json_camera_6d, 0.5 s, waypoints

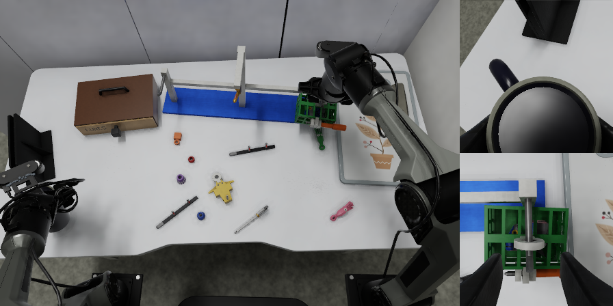R 227 -135 771, 10 3 99, 99 9 -10, 45. L -432 116 753, -42 7 90, 81 -42 41, 72. Camera 844, -4 -40 -92
{"right": {"position": [0.227, -0.135, 0.771], "rotation": [0.090, -0.996, 0.021, 0.991, 0.088, -0.098], "gripper": 0.045}, "left": {"position": [-0.432, 0.116, 0.753], "rotation": [-0.411, -0.903, -0.125, 0.807, -0.425, 0.411], "gripper": 0.072}}

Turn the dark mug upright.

{"right": {"position": [0.227, -0.135, 0.771], "rotation": [0.089, -0.996, 0.018, 0.992, 0.087, -0.090], "gripper": 0.046}, "left": {"position": [-0.433, 0.098, 0.759], "rotation": [0.163, -0.870, 0.465, 0.792, 0.397, 0.465], "gripper": 0.031}}
